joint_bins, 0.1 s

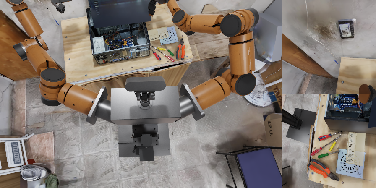R joints 37 80 116 77 39 -39 -48, 587 -100 339, -16 23 -96, -87 42 25, 150, tips -94 -46 167, -177 -202 126, -160 -231 111, -38 -91 42, -18 -109 36. L joints -144 -33 -113 67 -89 -98 -97, 629 467 376, 34 41 -85, 84 -53 8, 147, tips -94 47 167, -174 201 127, -151 226 124, -36 90 44, -18 109 35. Camera -262 22 1280, 27 0 -96, -4 -100 -1

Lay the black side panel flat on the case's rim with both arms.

129 129 129 130 132 128 126 255 128 128 128 128 128 128 128 128 128 128 128 128 128 128 128 129 129 128 127 127 125 125 255 128 128 128 128 128 128 128 128 128 128 128 128 128 128 128
